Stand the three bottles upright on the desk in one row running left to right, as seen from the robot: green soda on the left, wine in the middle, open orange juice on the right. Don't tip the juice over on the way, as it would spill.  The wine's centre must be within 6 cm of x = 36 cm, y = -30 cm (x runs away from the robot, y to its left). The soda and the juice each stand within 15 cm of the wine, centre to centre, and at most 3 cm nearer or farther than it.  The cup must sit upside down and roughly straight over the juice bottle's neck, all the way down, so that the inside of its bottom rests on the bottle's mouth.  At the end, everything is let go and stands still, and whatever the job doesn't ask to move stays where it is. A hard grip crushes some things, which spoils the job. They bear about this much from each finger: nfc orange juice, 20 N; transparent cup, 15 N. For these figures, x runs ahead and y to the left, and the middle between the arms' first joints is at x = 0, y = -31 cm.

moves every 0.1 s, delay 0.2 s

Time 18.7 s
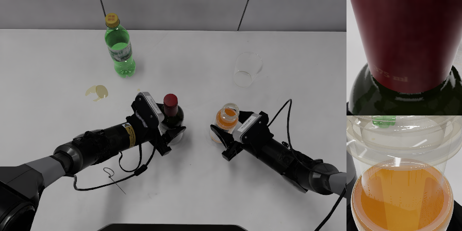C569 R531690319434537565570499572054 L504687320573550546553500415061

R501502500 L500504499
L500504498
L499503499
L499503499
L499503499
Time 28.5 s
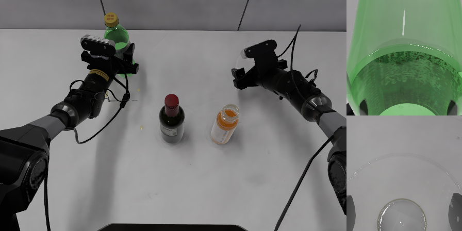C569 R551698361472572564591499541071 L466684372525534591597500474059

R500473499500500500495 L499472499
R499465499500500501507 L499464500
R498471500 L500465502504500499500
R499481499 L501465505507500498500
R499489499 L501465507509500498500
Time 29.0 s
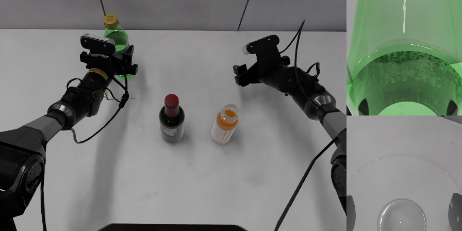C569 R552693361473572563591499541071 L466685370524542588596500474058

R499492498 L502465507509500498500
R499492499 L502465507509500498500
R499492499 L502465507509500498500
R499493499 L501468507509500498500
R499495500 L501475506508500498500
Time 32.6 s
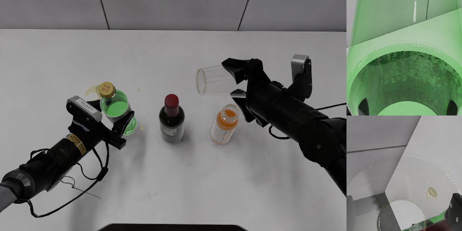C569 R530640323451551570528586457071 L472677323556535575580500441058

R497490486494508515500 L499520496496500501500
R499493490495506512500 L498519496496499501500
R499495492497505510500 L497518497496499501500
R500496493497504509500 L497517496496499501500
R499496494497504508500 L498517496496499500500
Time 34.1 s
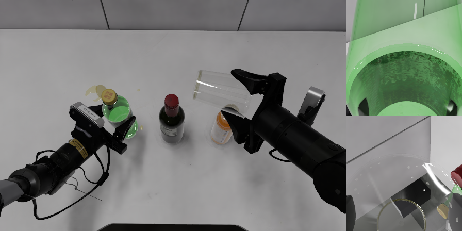C569 R527629311445540573487582444071 L472682322556534575580501440058

R500504501 L498508497
R500503501 L499504499
R500502501 L501502499
L501502499
L501502499
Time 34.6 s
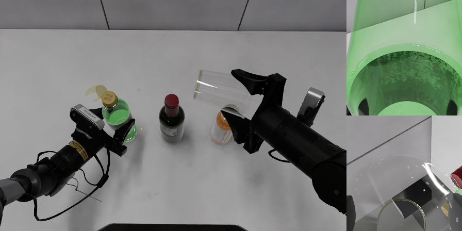C569 R527630311445540574486582445071 L471684322556537574580500440058

L501502499
hold
hold
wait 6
L499501500500499500540
L499501500500499500540
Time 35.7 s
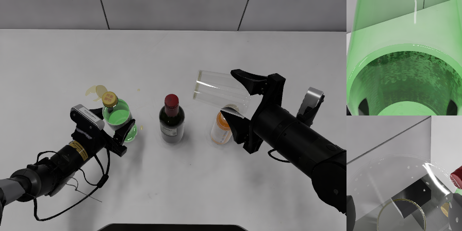C569 R527630311445540573486582445071 L471684322556537574580500440058

L499502500499499500528
L498505499498499501509
L498505499
L498505499
L499504498
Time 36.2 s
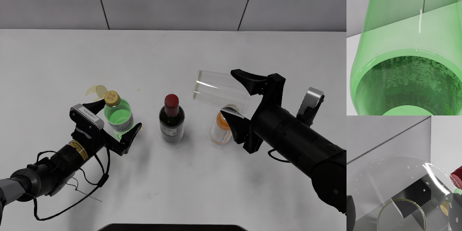C569 R527630311445540573486582445071 L472683322556535575580500440098

L499504498
L495498491
L491492484499500499500
L487483475495496495500
L487477470493493492500
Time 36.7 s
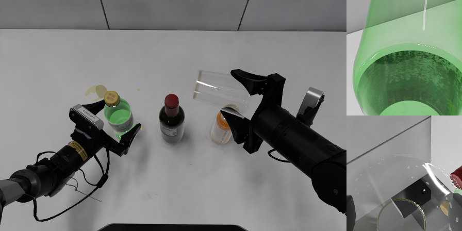C569 R527630311445540573486582445071 L471684321555537575581499441099

L490474470489489488500
L494475472487487486500
L500476475485486484500
L504477478485486484500
L508477482484488483500
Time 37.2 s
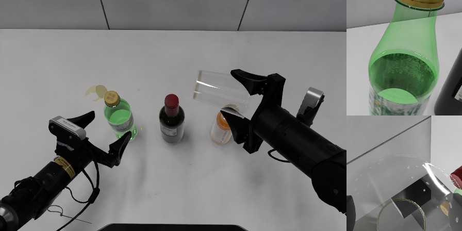C569 R527630311445540573486582445071 L467673311551538577586483452099

L512475485484489483500
L515471489483490482500
L517471491483491482500
L519471493483492481500
L520471495483493481500
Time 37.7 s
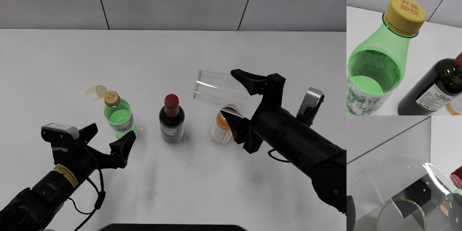C569 R527630311445540573486582445071 L471664304547545576585455474099

L521470497484494482500
L522470498484494482500
L523470498484495482500
L523471499483496481500
L524473500482497482500
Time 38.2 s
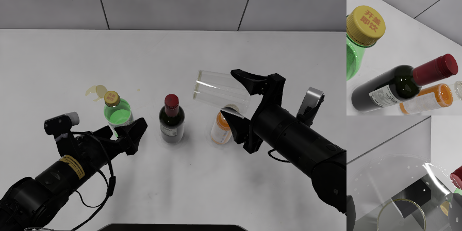C569 R527630311445540573486582445071 L478654303550549571574434494099

L525474501482498482500
L524474501483498483500
L522474502483498483500
L521474503482498483500
L520474504482498482500
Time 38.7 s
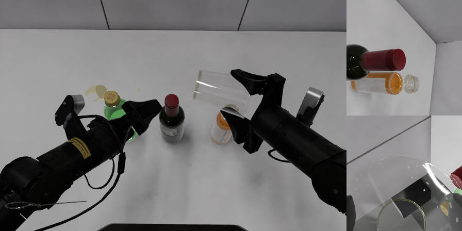C569 R527630311445540573486582445071 L488642303560551562554417516099

L520474505482498482500
L519474505482498482500
L518474505483498482500
L517475505483498483500
L514480505487499486500
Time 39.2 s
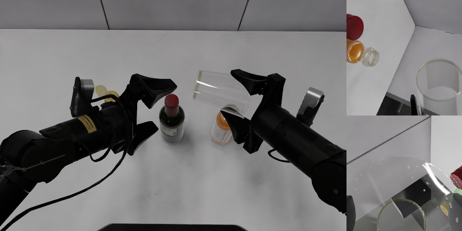C569 R527630311445540573486582445071 L498629304572548550529413541099

L510485504489499489500
L505492503494500494500
L502496503497500498500
L500499502
L499499502
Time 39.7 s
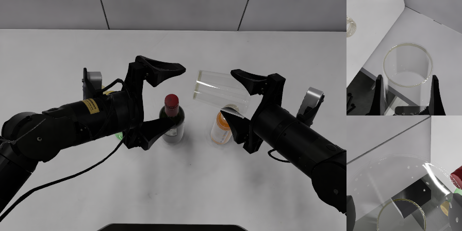C569 R527630311445540573486582445071 L503623305579543544514417555099

L499500502
L499500502
L499501502
L499501502
hold
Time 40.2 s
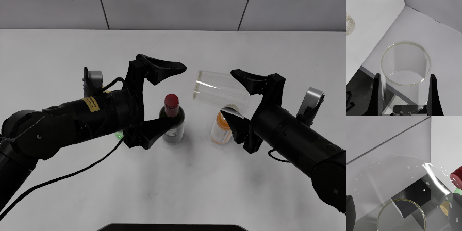C569 R527630311445540573486582445071 L504622306579543544514418555099

hold
hold
hold
L507504504500500500495
L514509509500500499495
L521513514500499499495
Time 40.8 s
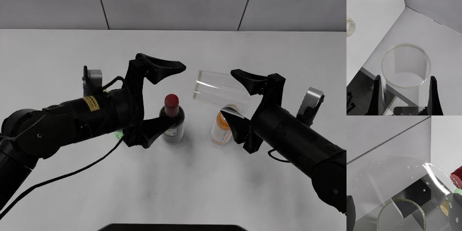C569 R527630311445540573486582445071 L503623306579544544514418555098

L525512514501500499495
L524508513502500499495
L520505511502500498495
L517503508502500498495
L515502506502500498495
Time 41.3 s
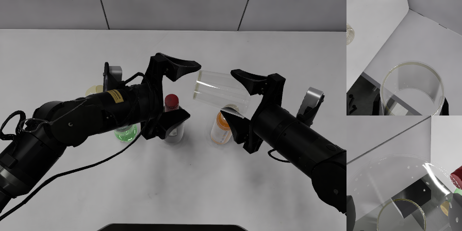C569 R527630311445540573486582445071 L510629311578545544515419556089

L513501505502500499495
L511500504501500499495
L510499504501500499495
L510500503501499499495
L510501503501499499495
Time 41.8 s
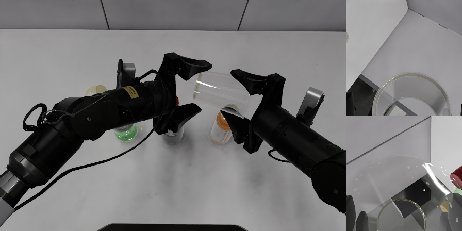C569 R527630311445540573486582445071 L515631314578545544515419556082

L507500502501499499495
L505498501501500499495
L503497500501500499495
L503497500501500499495
L503497499501500499495
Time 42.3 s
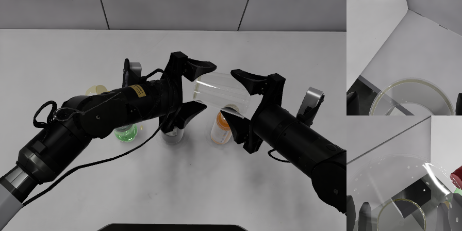C569 R527630311445540573486582445071 L517632315578545544515419556072

L502497499501500499495
L502498499501500499495
L501498500501500499495
L501498500501500499495
L501499499500500499495
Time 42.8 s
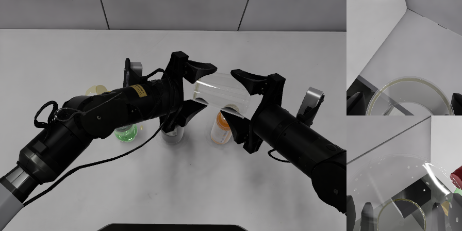C569 R527630311445540573486582445071 L518632315578544544515418556064

L500500499500500500495
hold
hold
hold
hold
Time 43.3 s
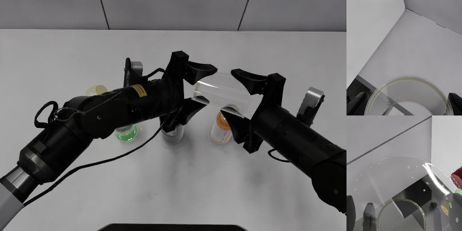C569 R527630311445540574486582445071 L518632315578543545514418555059

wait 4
R500501499499500500529 L500500499500500500495
R500501499499500500529 L500500500500500500508
R500501500500500500517
hold
hold
hold
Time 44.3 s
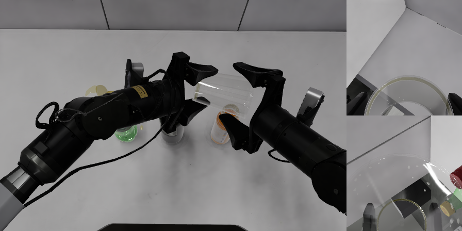C569 R527630311445540573486582444099 L518632315578543544514418555058

hold
R505495493
R511491486
R519487476500500499500
R525485469
R526487469500499498500
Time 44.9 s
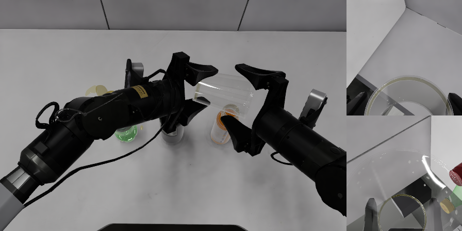C569 R529628309445540573486582445099 L518632315578543544514418555058

R526491470502498494500 L500500500502501503500
R525494472504496490500 L501501500504502505500
R523499476507494485500 L503503499508505510500
R521503479509492482500 L505505497510507514500
R517506484510490480500 L509507495511509518500
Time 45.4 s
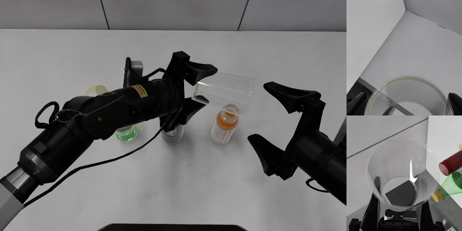C569 R538623299446541574491584447099 L518632315578544545516417554058

R514508487511489480500 L510511494511510520500
R512509489511489480500 L510513494511510521500
R512509490511488480500 L509513494512509522500
R512509492511488480500 L509512494512509522500
R511510492511488480500 L508511495512509521500
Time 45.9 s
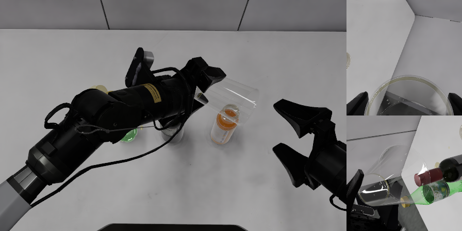C569 R545625293448545573523589461099 L520632314572553545542415533058

R510510492511488480500 L508511496512508521500
R511511493511488480500 L508511495512508521500
R511511494511488480500 L508511496513508522500
R511511494512488480500 L508510496513507522500
R511511494512488481500 L508510496513507522500
